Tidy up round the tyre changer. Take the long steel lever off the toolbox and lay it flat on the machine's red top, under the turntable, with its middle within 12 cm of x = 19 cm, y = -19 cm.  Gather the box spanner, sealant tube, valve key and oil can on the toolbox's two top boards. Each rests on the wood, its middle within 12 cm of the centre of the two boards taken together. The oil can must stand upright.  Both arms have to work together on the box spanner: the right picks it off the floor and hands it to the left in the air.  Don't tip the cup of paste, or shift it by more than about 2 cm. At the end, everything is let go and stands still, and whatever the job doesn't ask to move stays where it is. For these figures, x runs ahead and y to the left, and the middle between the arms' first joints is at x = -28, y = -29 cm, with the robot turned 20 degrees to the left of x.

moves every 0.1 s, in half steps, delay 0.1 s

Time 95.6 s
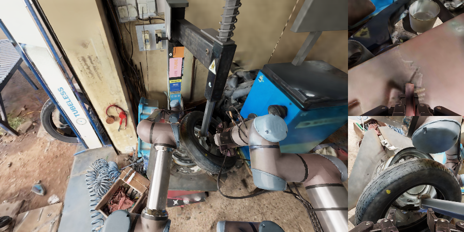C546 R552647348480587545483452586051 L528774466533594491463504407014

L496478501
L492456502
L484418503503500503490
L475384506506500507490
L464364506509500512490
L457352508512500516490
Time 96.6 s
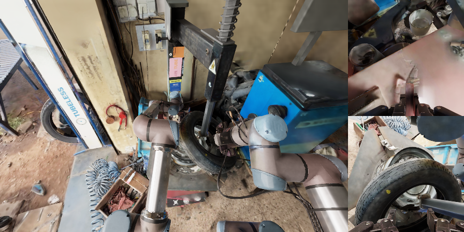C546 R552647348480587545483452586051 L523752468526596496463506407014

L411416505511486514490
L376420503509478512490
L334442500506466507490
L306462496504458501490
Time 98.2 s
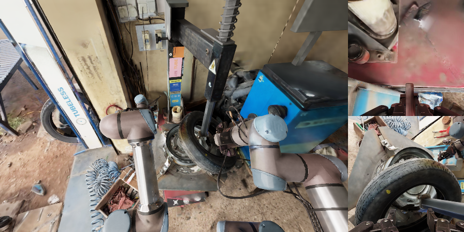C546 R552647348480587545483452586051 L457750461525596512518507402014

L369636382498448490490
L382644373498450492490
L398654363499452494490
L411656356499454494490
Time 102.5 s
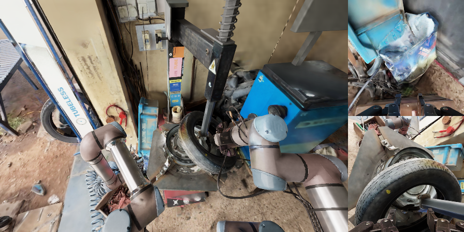C546 R552647348480587545483452586051 L420825401518594528579503439028

L548354612498522500500
L538380596498518500500
L532402579498514500500
L533400583498516500500
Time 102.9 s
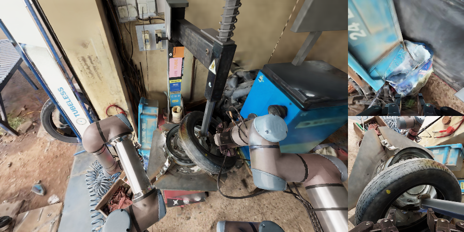C546 R552647348480587545483452586051 L426807414520595526573503432028

L536394588498518500500
L544372607498522500500
L554354621500526502500
L564340629501530504500
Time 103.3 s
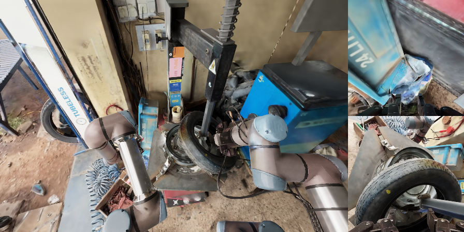C546 R552647348480587545483452586051 L430795425522595523568502427028

L571330634501532504500
L579326634502536508500
L584322631502538510500
L592322627505542511500
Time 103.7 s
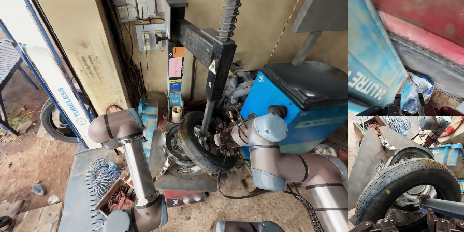C546 R552647348480587545483452586051 L438776440523595520558503419028

L597320622505544513500
L600330609507544515500
L599340597508544517500
L586368575508538517500
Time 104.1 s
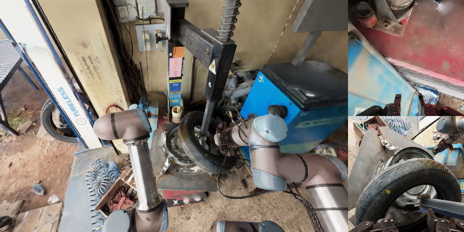C546 R552647348480587545483452586051 L449756455522596518542507410028

L572392558507532515500
L567406551507528515500
L566412549509528514500
L583408568514532517500
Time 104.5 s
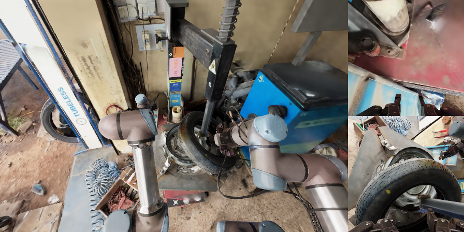C546 R552647348480587545483452586051 L458743463519597518530512405028

L599402587519536522500
L600426607524532525536
L596458620528526525536
L575514625531512522536
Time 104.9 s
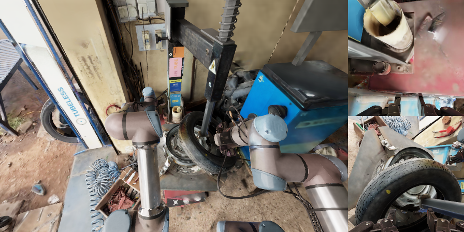C546 R552647348480587545483452586051 L469732473513596523514521403028

L555556629535498519535
L534576609532492513521
L520580590526488508507
L509560559517490504500
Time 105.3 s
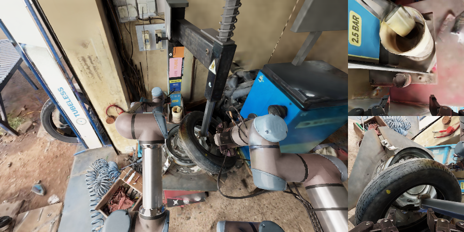C546 R552647348480587545483452586051 L477736488506593535509535407064

L504540536511492502500
L502522520506496501500
L500510510
L501504506
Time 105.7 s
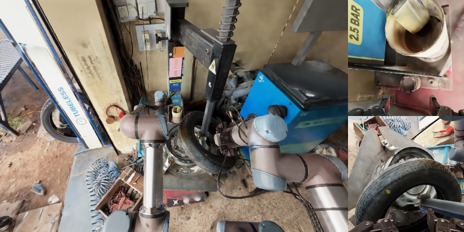C546 R552647348480587545483452586051 L478742494503591541512540409064

hold
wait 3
L501516504
L500534508500498502500
L502562516
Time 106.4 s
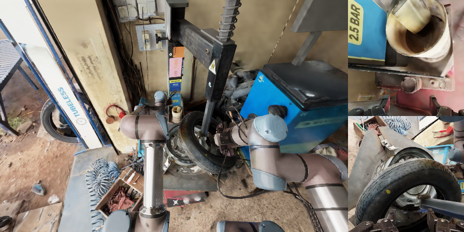C546 R552647348480587545483452586051 L478742494503591542512541410064

L501586522500496502500
L502592526
L500590527
L500584527
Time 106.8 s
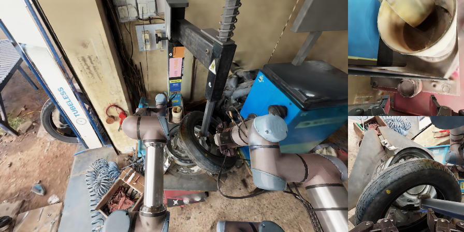C546 R552647348480587545483452586051 L478752497502591542513541410064

L500580527
L500572527
L502566526
L500546518500500500460
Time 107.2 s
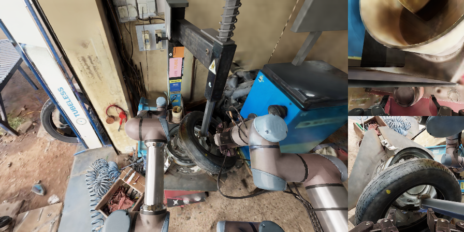C546 R552647348480587545483452586051 L478761500501591542513541410064

L501530512500500500460
L499516506498500500460
L501508504
L500500500500500500460
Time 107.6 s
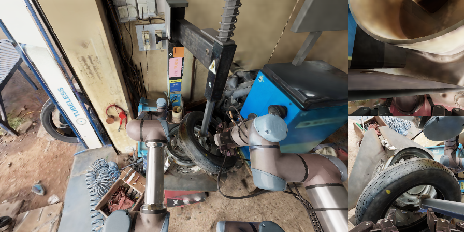C546 R552647348480587545483452586051 L478765502501591542513542410051

L500500500500500500460
L500498498500500500460
hold
L500484492
L499472486
L499454478
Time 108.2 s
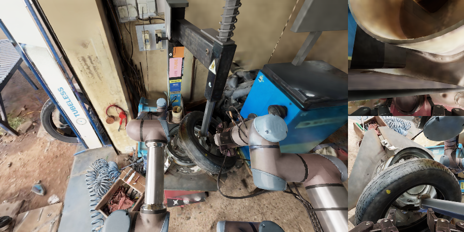C546 R552647348480587545483452586051 L478765502501591542513542410051

L500438473
L500434471498500500490
L500434471
L499448478
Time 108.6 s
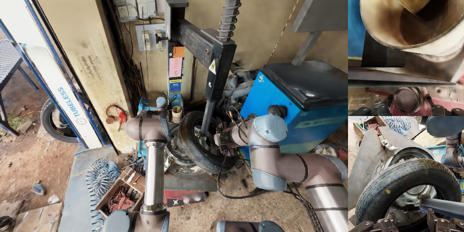C546 R552647348480587545483452586051 L478759499501591542513542410051

L498464484
L500478490
L499486494
L499492496
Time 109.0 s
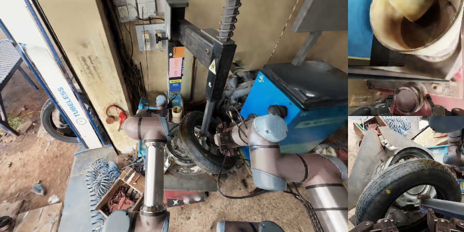C546 R552647348480587545483452586051 L478754497501591541513541410051

L500494498
hold
hold
hold
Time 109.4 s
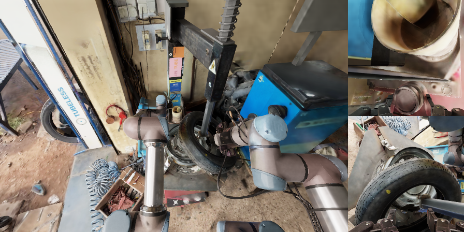C546 R552647348480587545483452586051 L478754496501591541513541410051

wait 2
L494494483497502503490
L490488463493506508490
L478478427490512512490
L465470397487518517490
L446470379487518517490
L432472368487518517490
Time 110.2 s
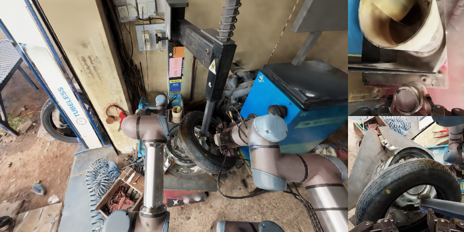C546 R552647348480587545483452586051 L475751489499592538508538408051

L405482366492512510490
L384492364495508503490
L368504378501500494490
L363516391505494487490
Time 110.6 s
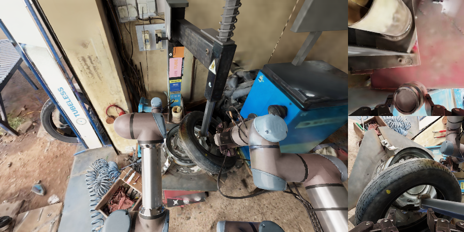C546 R552647348480587545483452586051 L467749475496594534501535406051

L381518418507492484490
L400520438509490486490
L406526447509488484490
L407532449511486483490
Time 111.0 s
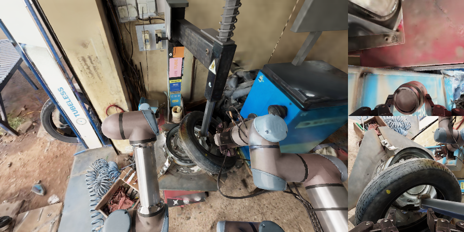C546 R552647348480587545483452586051 L450751462501593536505536407051

L396554427510480481490
L387574404512474481490
L389596379510468481490
L397616359509464484490
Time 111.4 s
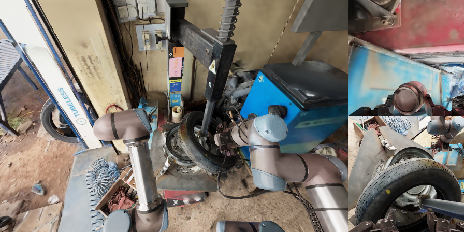C546 R552647348480587545483452586051 L439755456504591540513539409051

L413630341504464489490
L428638332502462491490
L445642326499462496490
L457644323498462498490
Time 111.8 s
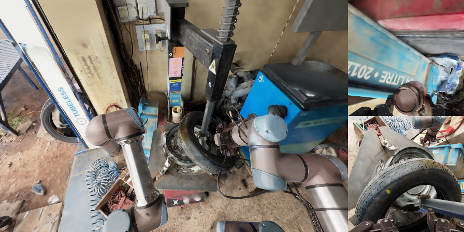C546 R552647348480587545483452586051 L426771437503590544530541414051

L469634335496466501490
L478624347496468501490
L486602374496474501490
L492584397496478501490
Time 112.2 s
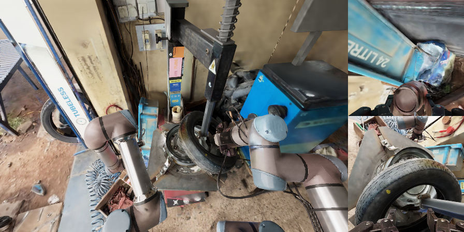C546 R552647348480587545483452586051 L422787417496590543543540419051

L494584399496480501490
L495590393495478503490
L494610372495474503490
L492628354493470504490
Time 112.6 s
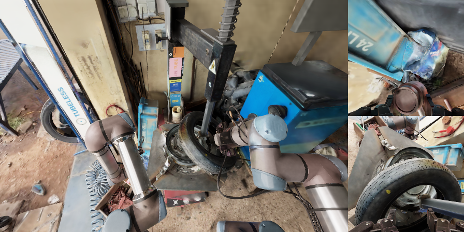C546 R552647348480587545483452586051 L421798405492591541550539423051

L494644344493468506490
L493656338493468506490
L495666339493468506490
L496672343493470504490
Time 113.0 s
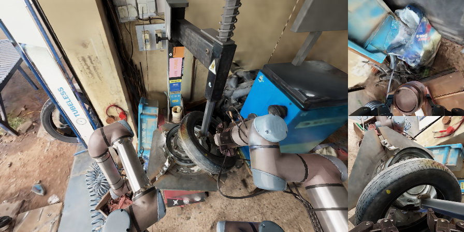C546 R552647348480587545483452586051 L419815387485592537558538428051

L496676364495472503490
L496678382495476503490
L499656414497484503490
L500634443498490502490
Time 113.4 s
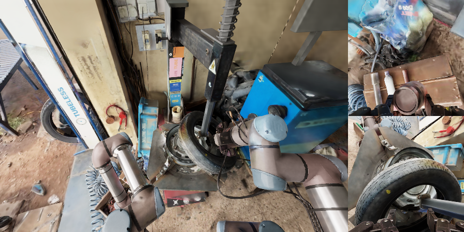C546 R552647348480587545483452586051 L419835370479592532566538435051

L501592467498494500490
L502558481
L502532489
L503516493
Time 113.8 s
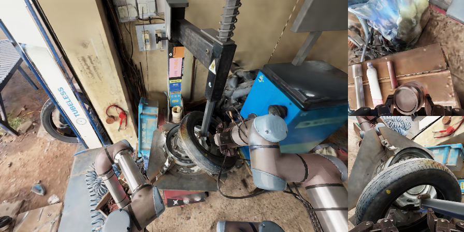C546 R552647348480587545483452586051 L418847365478592531567538436051

L501510496
L502506498
L502504498
L502504498
